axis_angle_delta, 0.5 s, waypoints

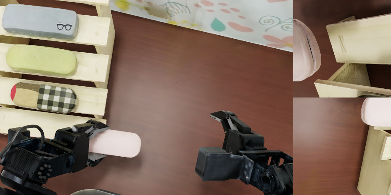R 295 -93 207, 33 52 -79, 90 7 42, 80. L 224 142 146, 41 -44 -80, 91 10 41, 60. Camera 163 16 932, 23 6 -97, 26 -96 0

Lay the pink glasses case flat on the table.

right position: 0.0 0.0 0.0; rotation: 0.34 0.02 0.94 0.1; gripper: 8.0
left position: 6.1 -11.7 0.9; rotation: -0.39 -0.29 -0.87 2.6; gripper: 1.9
